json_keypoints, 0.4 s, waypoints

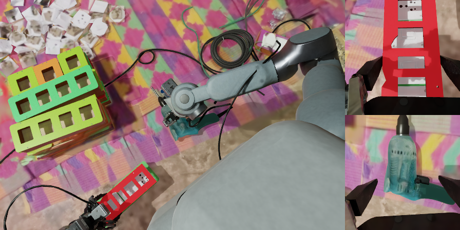R 289 -113 113, 7 2 -100, 4 -100 -2, 101. L 173 277 108, 3 -58 -82, -100 -5 0, 87. Camera 128 41 1216, 16 -12 -98, -61 -79 0
{"right": {"points": [281.1, -115.0, 232.6, 286.6, -52.3, 114.0, 291.6, -172.9, 111.9]}, "left": {"points": [169.8, 346.1, 205.8, 120.0, 274.2, 107.8, 226.7, 279.7, 107.7]}}

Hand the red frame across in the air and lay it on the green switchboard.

{"right": {"points": [297.8, -103.8, 199.5, 306.7, -44.3, 79.3, 290.7, -164.2, 79.7]}, "left": {"points": [166.1, 362.4, 200.6, 137.5, 291.9, 102.0, 203.6, 296.3, 101.9]}}
